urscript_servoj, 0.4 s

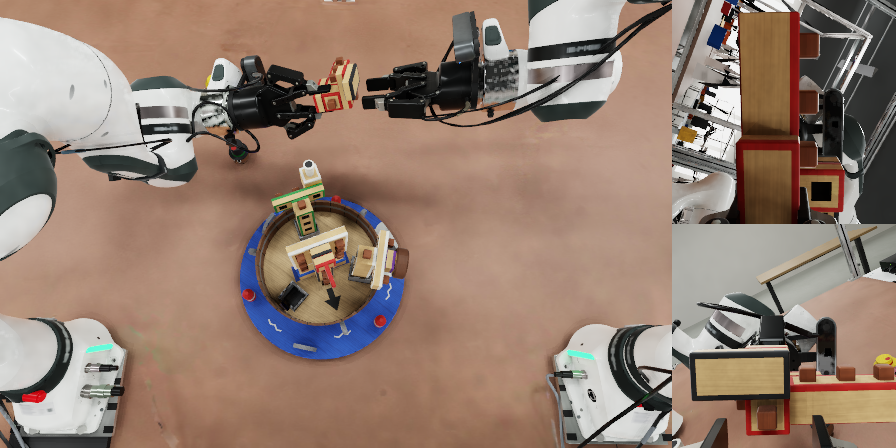R joints 42 4 -10 -135 110 124 -116, 424 -49 293, 7 97 -25, 90 -17 -39, 55. L joints 116 -34 -144 -129 -131 74 35, 427 25 274, -4 -97 26, 42 22 88, 32. Camera 0 1 849, 32 1 -95, 1 -100 0
servoj([0.7401, 0.0699, -0.1665, -2.3543, 1.9188, 2.1660, -2.0286]) # right
rq_move(96) # right
servoj([2.0216, -0.5884, -2.5068, -2.2433, -2.2932, 1.2831, 0.6065]) # left
rq_move(164) # left

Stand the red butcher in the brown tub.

servoj([0.6992, -0.0253, -0.2109, -2.4284, 1.7908, 2.1284, -1.9895]) # right
rq_move(99) # right
servoj([2.0125, -0.5583, -2.4674, -2.2132, -2.1786, 1.3521, 0.4710]) # left
rq_move(254) # left
